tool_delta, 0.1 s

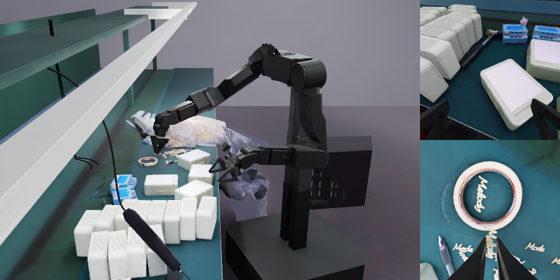R -274 790 1987, -20 98 -9, -51 -2 86, 13. L 24 720 1549, -85 40 -34, -36 3 93, 99. Camera 840, 0 34 94, 100 0 0

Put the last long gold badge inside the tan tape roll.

R525503504499502509487 L498501501
